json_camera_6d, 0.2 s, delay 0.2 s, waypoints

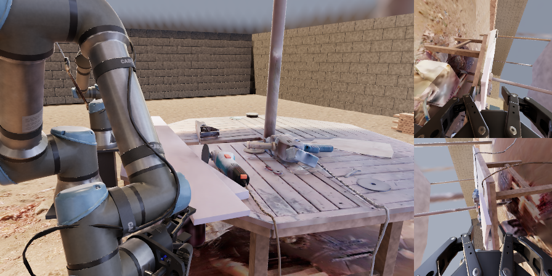R -43 198 684, 46 -9 88, -18 96 20, 62. L -491 -157 1995, 95 25 -20, 22 -96 -14, 67. Camera 421, 0 -97 -26
{"right": {"position": [-0.043, 0.198, 0.684], "rotation": [0.867, 0.252, -0.431, -0.181, 0.963, 0.199], "gripper": 0.062}, "left": {"position": [-0.491, -0.157, 1.995], "rotation": [0.227, -0.092, 0.970, 0.225, -0.964, -0.144], "gripper": 0.067}}

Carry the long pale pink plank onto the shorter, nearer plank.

{"right": {"position": [-0.048, 0.141, 0.657], "rotation": [0.867, 0.262, -0.423, -0.196, 0.961, 0.194], "gripper": 0.070}, "left": {"position": [-0.504, -0.218, 1.984], "rotation": [0.227, -0.097, 0.969, 0.228, -0.962, -0.149], "gripper": 0.068}}
